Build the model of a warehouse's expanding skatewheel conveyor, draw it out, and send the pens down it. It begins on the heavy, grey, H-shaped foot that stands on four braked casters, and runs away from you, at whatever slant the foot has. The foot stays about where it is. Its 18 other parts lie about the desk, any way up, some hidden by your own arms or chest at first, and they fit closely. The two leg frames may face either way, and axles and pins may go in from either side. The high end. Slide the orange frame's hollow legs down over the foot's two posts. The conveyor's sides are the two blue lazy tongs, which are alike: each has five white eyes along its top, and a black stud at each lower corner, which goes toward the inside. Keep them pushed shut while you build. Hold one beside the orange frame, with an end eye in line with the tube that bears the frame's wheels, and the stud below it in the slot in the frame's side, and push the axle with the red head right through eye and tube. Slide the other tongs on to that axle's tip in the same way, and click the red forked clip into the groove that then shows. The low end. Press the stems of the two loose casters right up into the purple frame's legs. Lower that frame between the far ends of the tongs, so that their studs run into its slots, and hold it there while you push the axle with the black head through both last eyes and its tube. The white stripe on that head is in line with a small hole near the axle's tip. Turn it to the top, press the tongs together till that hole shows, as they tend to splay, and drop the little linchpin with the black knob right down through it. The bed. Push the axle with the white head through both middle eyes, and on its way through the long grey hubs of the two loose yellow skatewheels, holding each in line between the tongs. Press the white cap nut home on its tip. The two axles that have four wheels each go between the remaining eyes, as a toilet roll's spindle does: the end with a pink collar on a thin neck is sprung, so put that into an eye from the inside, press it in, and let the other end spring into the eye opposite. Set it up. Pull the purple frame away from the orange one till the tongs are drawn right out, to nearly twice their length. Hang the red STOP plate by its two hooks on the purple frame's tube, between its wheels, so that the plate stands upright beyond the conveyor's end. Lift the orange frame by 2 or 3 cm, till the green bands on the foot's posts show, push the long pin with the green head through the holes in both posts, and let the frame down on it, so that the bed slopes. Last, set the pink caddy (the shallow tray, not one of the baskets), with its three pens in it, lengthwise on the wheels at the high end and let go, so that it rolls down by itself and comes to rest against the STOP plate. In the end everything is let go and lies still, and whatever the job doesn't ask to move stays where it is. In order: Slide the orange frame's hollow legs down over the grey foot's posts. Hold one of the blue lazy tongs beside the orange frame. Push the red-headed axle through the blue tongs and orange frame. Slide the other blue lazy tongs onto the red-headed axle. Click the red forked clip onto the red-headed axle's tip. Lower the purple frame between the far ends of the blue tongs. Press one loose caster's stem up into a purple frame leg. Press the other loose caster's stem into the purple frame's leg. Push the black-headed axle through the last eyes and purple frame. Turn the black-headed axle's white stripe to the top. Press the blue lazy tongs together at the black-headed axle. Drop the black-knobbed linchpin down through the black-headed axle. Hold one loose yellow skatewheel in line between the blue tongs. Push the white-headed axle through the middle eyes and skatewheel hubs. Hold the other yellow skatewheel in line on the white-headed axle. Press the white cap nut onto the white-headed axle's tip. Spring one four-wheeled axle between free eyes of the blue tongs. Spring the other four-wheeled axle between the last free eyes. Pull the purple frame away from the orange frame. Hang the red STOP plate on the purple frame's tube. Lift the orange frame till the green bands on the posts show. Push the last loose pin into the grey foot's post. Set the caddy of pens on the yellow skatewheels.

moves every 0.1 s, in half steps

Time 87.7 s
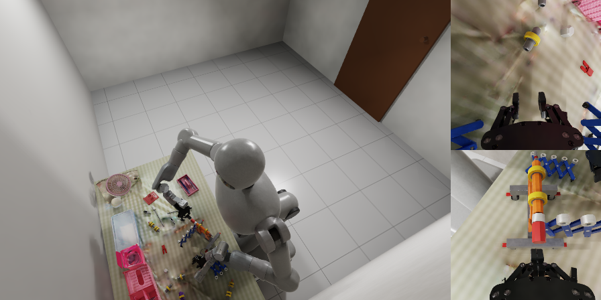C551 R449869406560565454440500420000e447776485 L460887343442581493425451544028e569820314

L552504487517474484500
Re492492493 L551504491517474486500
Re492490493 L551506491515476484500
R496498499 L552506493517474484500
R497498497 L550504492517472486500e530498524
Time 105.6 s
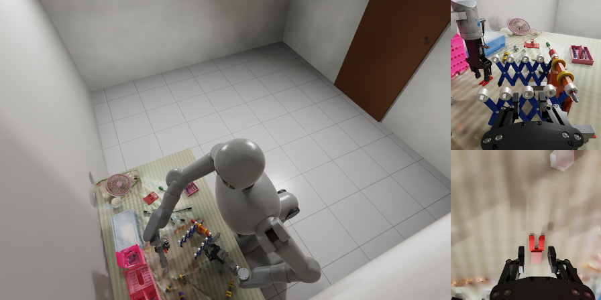C551 R408897366501600500408501460033e442787422 L475864362421511560561498580027e592812319

R498522501
R498518499
R498516499
R500510500
R502510501
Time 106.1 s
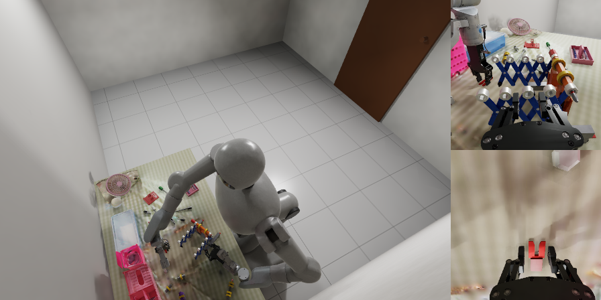C551 R408901366501600500408501460033e445789420 L475864362421511560561498580027e592812319

R498512499
R498514499
R500508500499502502466
R502502501499502502466
R500500500500500500477
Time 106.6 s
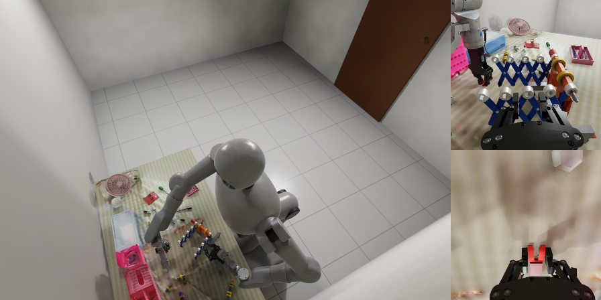C551 R408903366500600500408499460024e446790419 L475864362421511560561498580027e592812319

R500500500500500500477
R500500500500500500477
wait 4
R500474500498502499490 L487480496513500491506
R500448500497504497490 L473462492528498483506
R495444494489512495490 L466454488530498484500
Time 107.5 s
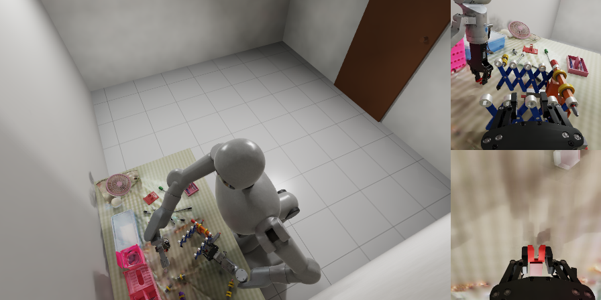C551 R409897367502600498407501463024e443788424 L472859361421509561559482579032e591812317

R498456493484518491490 L466458488531500482500
R503468497481522486490 L466462488532500483500
R504470495477526485490 L466464488530500484500
R504472495476528484490 L464470489531498482500
R507476498478528483490 L464470489532498483500
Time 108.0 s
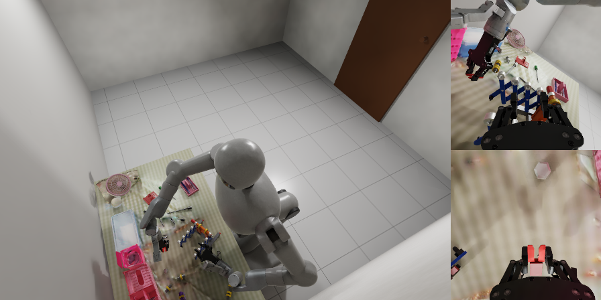C551 R411889365513597478402509482024e439786438 L464850358422504562552449569033e587813316

R507476498478528483490 L463474491532500483500
R509476497477528485490 L464480489531498482500
R509476499477528485490 L464484487531498482500
R509476499478526483490 L464486487532498483500
R507476498478526483490 L462488486532498483500
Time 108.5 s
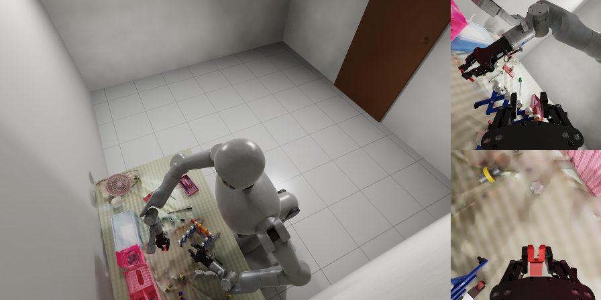C551 R413883364518587455403522503024e441789452 L455845356422499562540423549033e581817317

R507476496478528483490 L464492489531498482500
R509476499478528483490 L464494487531498482500
R509476499477526485490 L464496487533498481500
R509478499477526485490e532528547 L462502486531498480500
R509478499476526482490e535528544 L464504489531498482500
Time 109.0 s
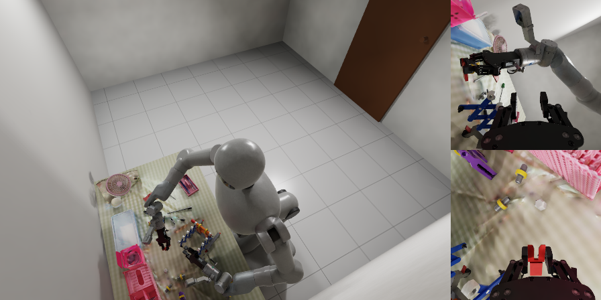C551 R415876362517573434410539520024e446794464 L447845353420495560524406524033e574821320

R511478499476528482490 L464508487532498483500
R508478500478528483490 L464512487533498481500
R511478499478526483490 L462518488531498480500
R508478500478526483490 L464520489533498481500
R510478501478526483490 L477512493520500489500
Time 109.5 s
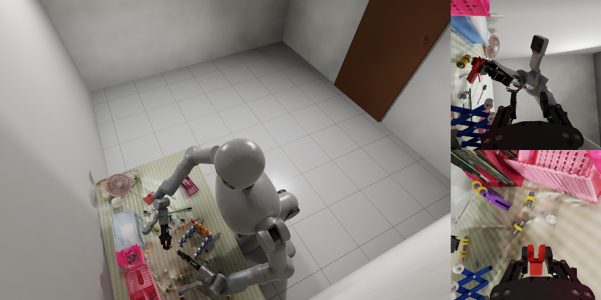C551 R417870361509555417424558530024e455800473 L439848350418491557508400496033e566824324

R510478501480526483490 L490504497
R511478499480526483490 Le495504509
R511478499478526483490 Le499502510
R510478501478526483490
R510480501478528483490
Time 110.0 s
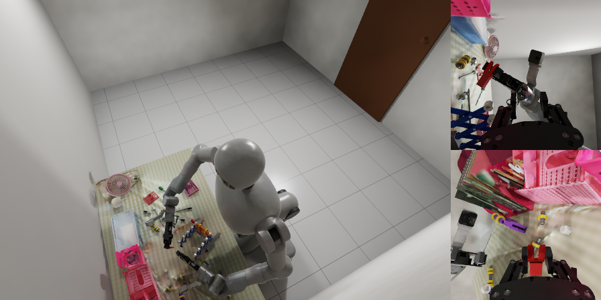C551 R419863360494536407442574533024e464804480 L438848350419491557507400495033e564825325

R511478499478528483490
R513480500479526481490
R511478497478524483490
R511478497478526483490e550526507
R511476497478526483490e553526504
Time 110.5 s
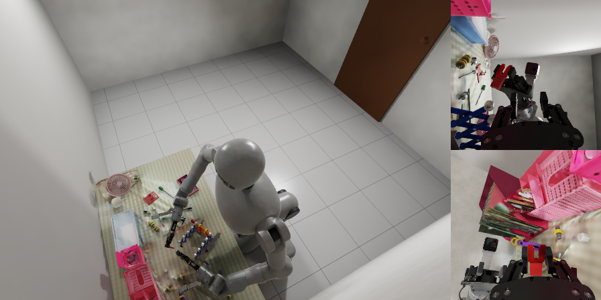C551 R421857360475520405462588528024e474808483 L438849350419491557507400494033e564825325

R513476498477526480490
R511476497477526480490
R512478495478526483490
R512478495479524485490
R509482497481520486490
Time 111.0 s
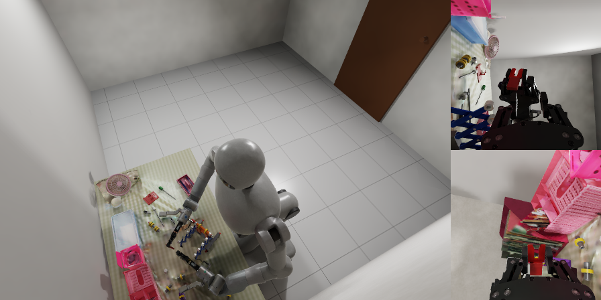C551 R423852359456507411481597517024e486813482 L438849350419491557507400494033e564825325

R507484498485516487490
R502490499492510493490
R502490499491510495490
R501486498490512493490
R505484497486514490490
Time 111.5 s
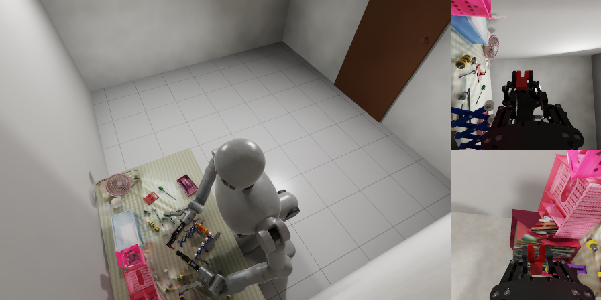C551 R424849359446502416489599509024e491816481 L438849350419491557507400494033e564825325

R502486499488512492490
R502492499495506496490
R498496499
hold
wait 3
L486500510499502502500
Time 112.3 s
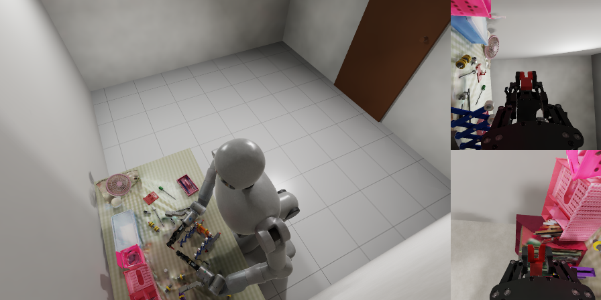C551 R424848359443500418492600506024e494817480 L438849350419491557507400495033e564825325

L475500520
L473494519501504502500
L478496516
L481498513
L484498512
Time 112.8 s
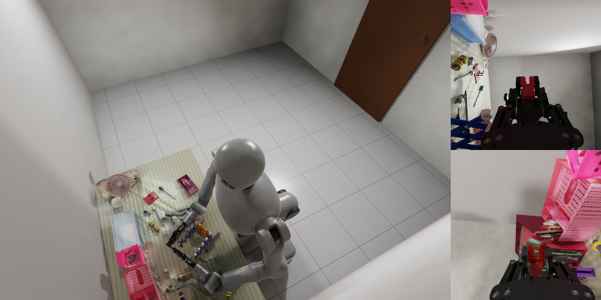C551 R424848359443500418492600506024e494817480 L433849354420490559508401494033e558826326

L485498508499502502500
L490498505
L490496505
L489498509
L488498511
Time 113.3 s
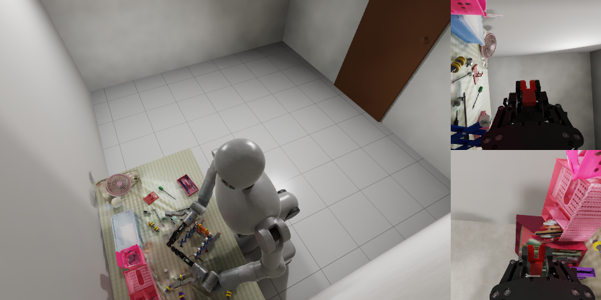C551 R424848359443500418492600506024e494817480 L430848355420489560509401494033e556826326

L492498506500500500467
L497498503500500500467
L498498501500500500479
L498500499500500500483
L500500500500500500483
L500500500500500500483
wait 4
R502498501498500499514
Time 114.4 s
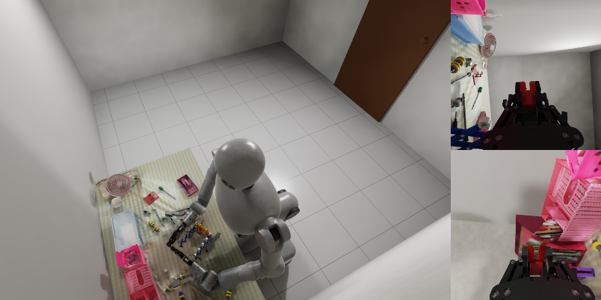C551 R424848359443500418492600506024e494817480 L430848356420489560509401493017e555826327

R502498501498500499511
R500500500501500498509
R500504500
R499504502
R499506502
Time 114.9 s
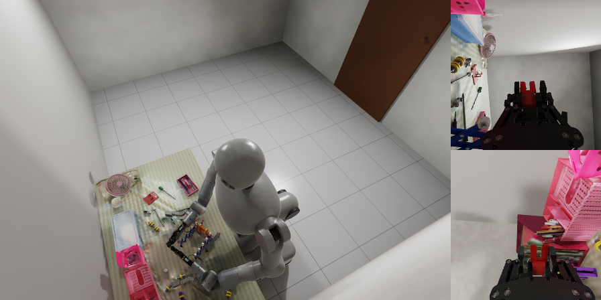C551 R424847358443500418492600505034e494817480 L430848356420489560509401493017e555826327

R499506502
R499504502
R499504502
R511504518
R523504534
R528506544 L509482511488510498490
R528506544 L520466523478522495490
R519508533505490512466 L525452527478524497490
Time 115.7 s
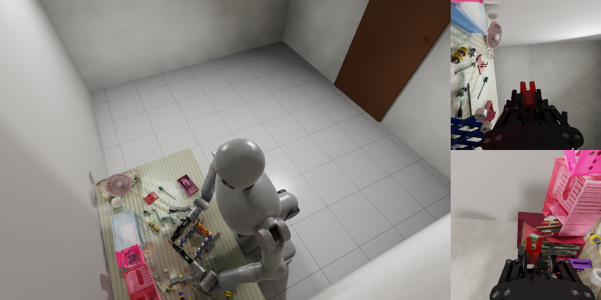C551 R430847366444499417491599505028e496813486 L432845360427498568505400503017e556825324

R509510524510482522466 L524454524478522497490
R500512521515478527478 L523452528477524499490
R501510517515478527500 L522450530477526499490
R499510516513478527500 L521450534477526499490e483482447
R501510517513478527500 L519452535477524501490e477478439
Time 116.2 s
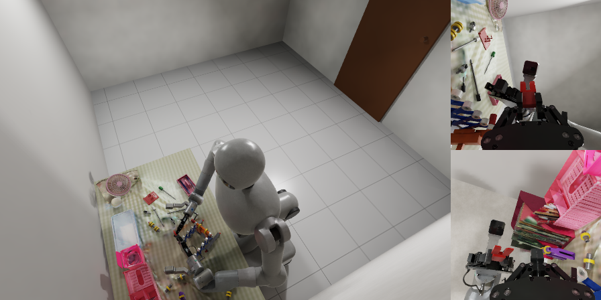C551 R432848371462496407466593510000e489808491 L439835368443516581504402522017e554823316

R500510519513478527500 L521462540475526501490
R500510519512476529500 L521460546477526501490
R500512519512476529500 L518462551476526503490e455476457
R499512518510478528500e479492500 L517464555475526505490e447468448
R501512517510478528500e480494498 L518478550471526506490
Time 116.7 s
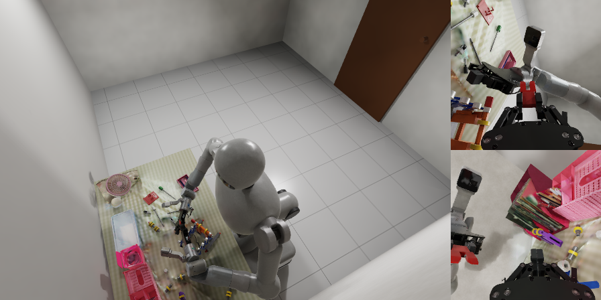C551 R434850375484498401441580508000e482804492 L444828380463535586511410542017e544817305

R497510518508480528500 L518484550473524506490
R499508518508478528500 L521490546474524504490e443466466
R500512519510478528500 L524496543474524504490e441456459
R500512519508478528500 L526510525470522503490
R501510517508478528500 L530514518470522501490
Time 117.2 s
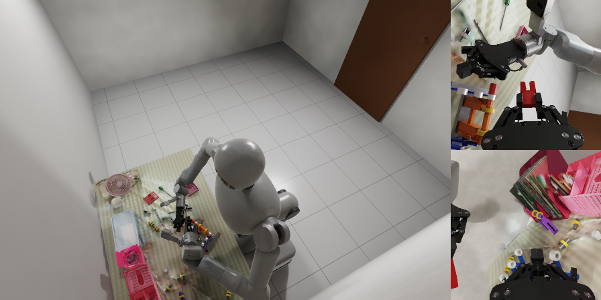C551 R436852379505504400422563498000e476802492 L450829389479556580523423560017e531809298

R501512517508478530500 L533518510472522502490e457454470
R500512519508478530500 L534520506474520503490e459448464
R500512519506478529500 L535528494470520501490
R501510517506478529500 L538528491469520499490
R503514518506478529500 L540528491471520498490e460448479
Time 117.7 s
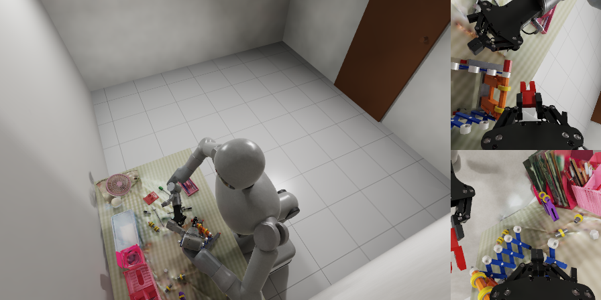C551 R438855384524513404410540483000e470800490 L460837388493575565533440573017e522799293

R503512518506478529500 L541528489473522498490e458442479
R502514520506478529500 L540532479469522499490
R504512520506478529500 L542534477469522499490
R505514518506478529500 L545532484471522498490
R505514518506478529500 L543530484474520496490e455440497
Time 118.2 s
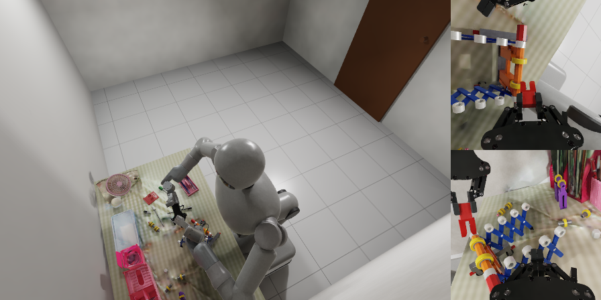C551 R440859388539526412408517465000e466798489 L471847383506590544545459579017e512788291

R507514519506478529500 L541530481474520496490e452432500
R508514521506476529500 L540532472469520499490
R510514522506476527500e476476503 L542534477471520498490
R510514522507476525500e476472503 L546534481472522496490
R513516527507472525500 L528520490484514497490e461448519
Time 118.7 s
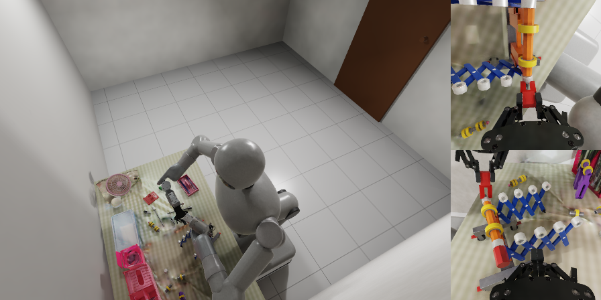C551 R444863394550542424417498445000e462794489 L481855377513597520557476579018e503777293

R515516526506470523500 L511506499496506499490e470446508
R517516526505472512500 L507506496
R514512521503476503500 L509506497
R512514516504482501500e476490482 L509506499e488474505
R507510511502488501500e476484489 L509506499e486466506
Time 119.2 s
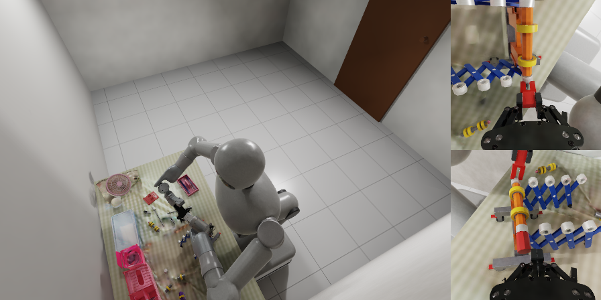C551 R449867400562548438431495428000e458793486 L481855378513597519558477578017e499769294

R502506513502490499500 L509506497
R502506513501490496500 L509506499
R506504508500490494500 L509506499
R506506506500490492500e476492476 L509506499e489474507
R506506508500490492500e465478472 L509506499e487468509
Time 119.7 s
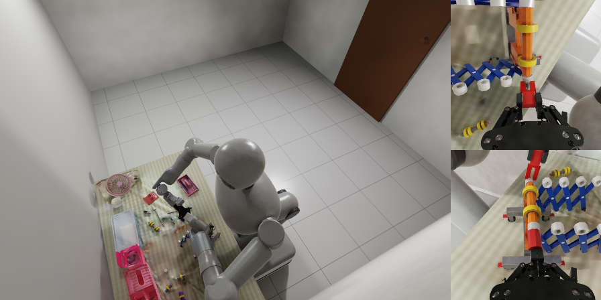C551 R451868403570544444438499422000e454792482 L481855378513597519558477578017e497765295

R501506511501492496500 L509506497
R496504505 L509506499
L509506499
L509506499
L509506499
L509506499
L509506499
L509506499
L509506499
L509506499
L509506499
L509506499
L509506499
L509506499
L507502496500500500490
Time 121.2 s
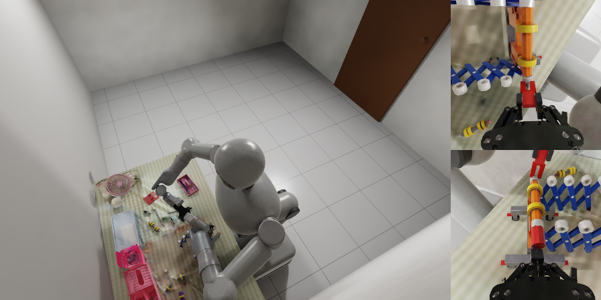C551 R451869404572544446440500420000e451790479 L481855377513597519558477578018e496762295

L508498494499500502490
L511498493
L510500495
L505500497e498484499
Le498484501
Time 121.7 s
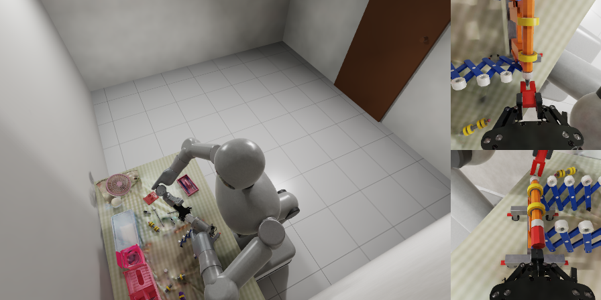C551 R451869404572544446440500420000e451790479 L482855376512598519558478579018e497761294

hold
L503498503
L503498503
L503500503
L503500503
L503500503
L503500503
L503500503
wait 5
R503498497500500500504 L499504502501500502504
R504498493 L496510505
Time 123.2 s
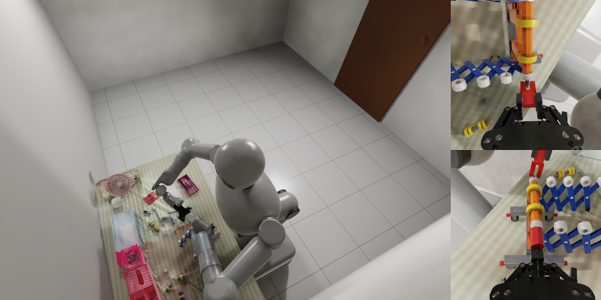C551 R451869403572543445440499420000e450790479 L482855377511598519559478578018e497761295

R506498494 L497510503
R506500494e485482495 L493506502
R506500495e481478492 L493504502e491490510
R504498499 L493502502e491488510
R504498499 L494506500
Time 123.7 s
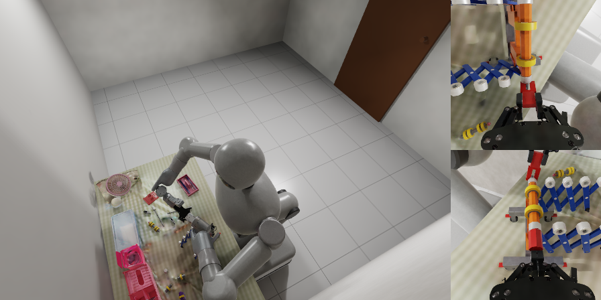C551 R451869402571544446440500420000e448787478 L482857377512598519559478578018e496761296

R504498499 L496512501
R504498499e487484494 L498516501
R504498499e484482491 L499516504
L499514504
L499512504
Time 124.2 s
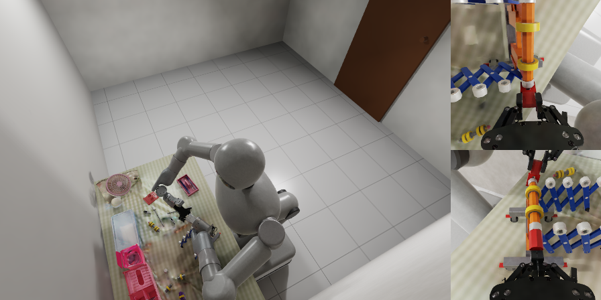C551 R452869402571544446439500420000e446785477 L482860378511598519559478578018e495763297

L499514502
L499514502
Re486486490 L499510502
Re486486490 L498504501
hold
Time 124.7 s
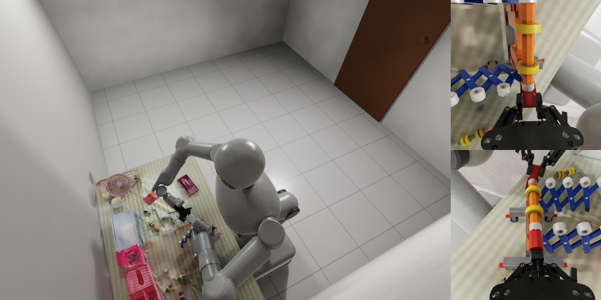C551 R452869402572544446440500420000e445783476 L483862378511598519559478578018e495764297

hold
hold
hold
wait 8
R487500509500500500490 L498502501500500500514
R473500521 L498502501500500500511
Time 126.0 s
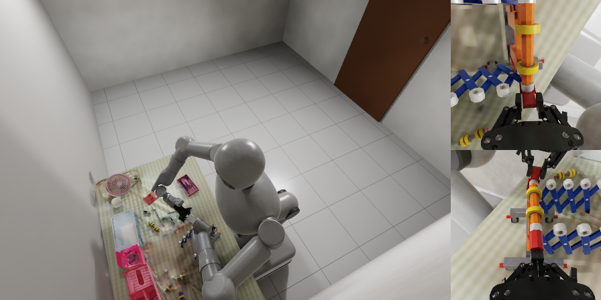C551 R451868403572543446441500420000e445783476 L483862378512598519559478578024e495764297

R474502517 L498500499500500500508
R485504508 L497500497
R491502503 L493476489
R491502503 L488452484
R493500504e488486490 L473464458498504506500
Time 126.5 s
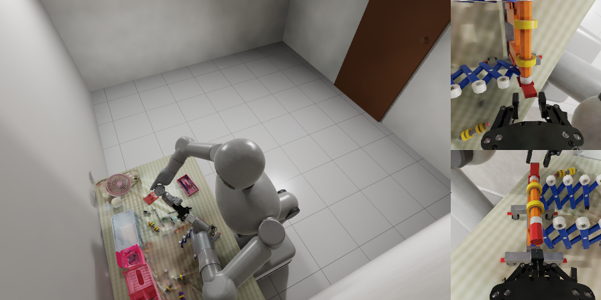C551 R450868404572543446440500420000e444783475 L482857376512597519560478577028e496761295

R493500504e486484490 L465488437498510508500
R492502506 L473500439497508503500
R491502503 L470504441496506505500
R493502504 L468508434498508506500e522480475
R493502504 L469510430499508504500e522472477
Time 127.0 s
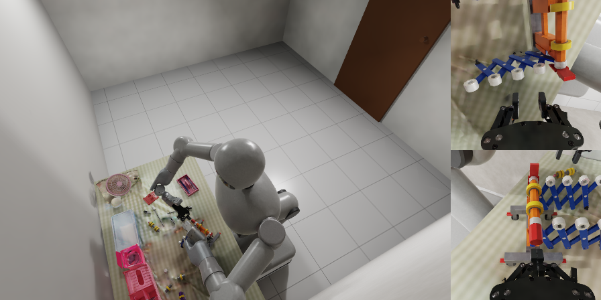C551 R449868404572543446440500420000e443781474 L475858361510598517568481571028e502758289

R493502504e490488491 L476504449497502503500
R493502504e488486490 L479504452497502503500
R492502506 L474508440496508505500e511470491
R492502506 L468510426496508505500e509458492
R493502504 L476504449496506505500
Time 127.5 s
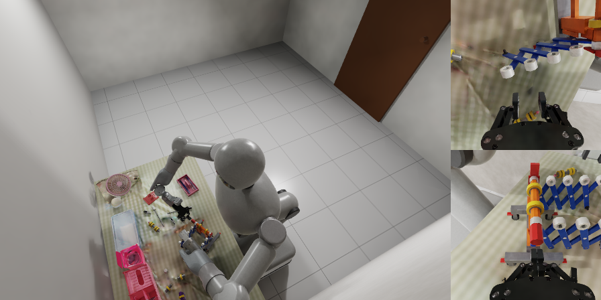C551 R450868404572543446440500420000e441780472 L470860348507599514574485566028e505752286

R493502504 L477504451496504505500
R493502504 L474508440496508505500e507474496
R493502504e492490491 L466510425496508505500e509472497
R493502504e491490489 L478504449497504503500
R495500503 L479504452497504503500
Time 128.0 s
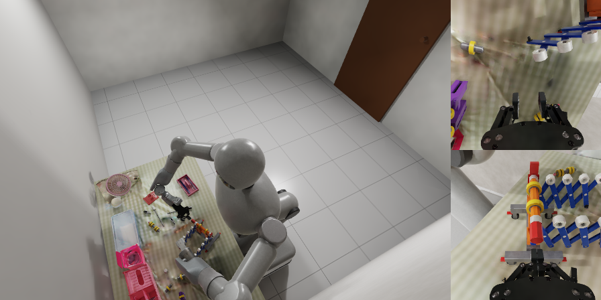C551 R449868404572544446440500420000e440778471 L465862336505599513579488561028e507748285

R496500501 L473506439498508506500
L466508425496508505500
L479504452e517514484
L479504452496504505500e520520481
L477510445501506504500
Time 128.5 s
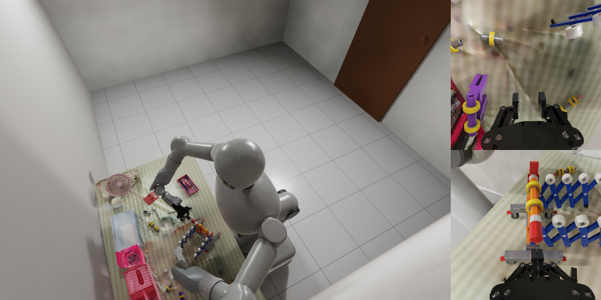C551 R449868405572544446440500420000e440778471 L459864323503599511584492554028e510749283

L470510428498508506500
Re495494490 L479506452497504503500
Re493492489 L481504452497504503500e517520486
L475508438496508505500e519526485
L474512435498506506500
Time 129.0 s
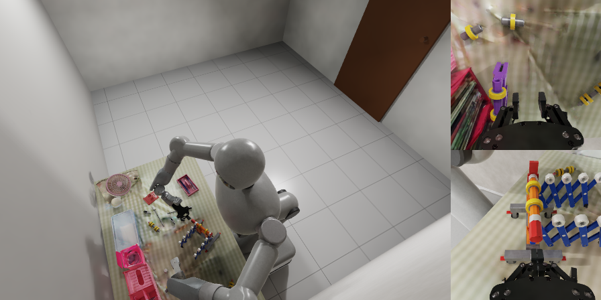C551 R449868405572544446440500420000e439777470 L454866309500600509588496547028e512751281

L482506457
L486504462499502502500
L484506462499504502500e511520493
L486506462497504503500e513524491
L489504474
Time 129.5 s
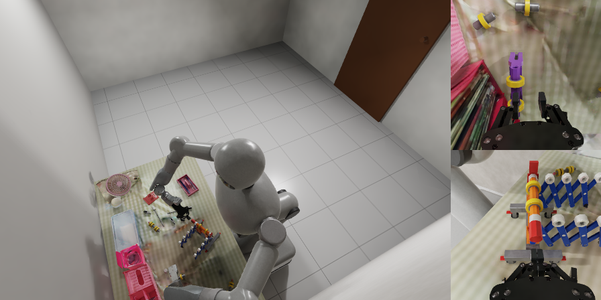C551 R449868405572544446440500420000e439777470 L450868300498600508590498543028e513754280

L491502476499502502500
L490502478
L493502481
L495502484499502502500e507514496
L493502481e507514496
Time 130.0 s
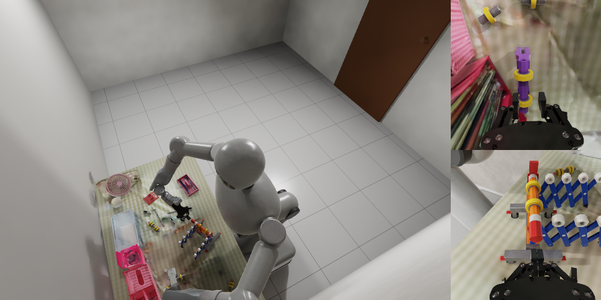C551 R449868405572544446440500420000e439777470 L449868296497600508591500541028e514756280

L495502484
L493500488
L496500493
L497498497
L497498497
L497498497
L497498497
L497498497
L497498497
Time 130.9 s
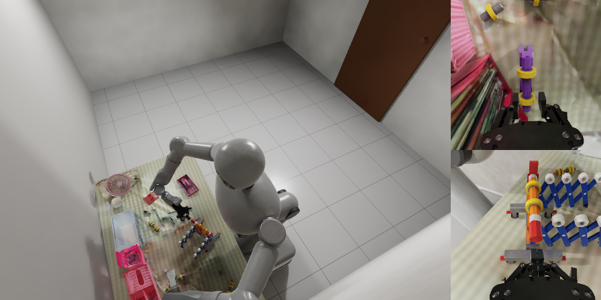C551 R449868405572544446440500420000e439777470 L448868295497600508591500542028e514757280

hold
hold
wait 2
L499516502500502500500
L499530502
L501532504
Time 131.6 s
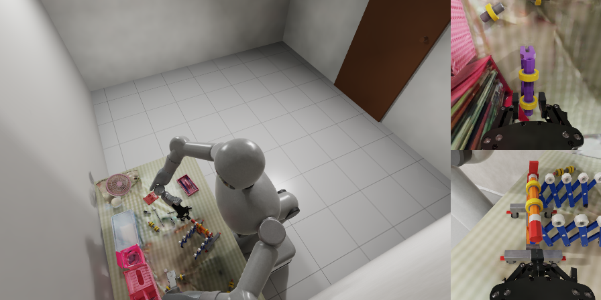C551 R449868405572544446440500420000e439777470 L447871294496600508591500541028e513758280

L501526502
L501522504
L501518502
L501516504
L499510502
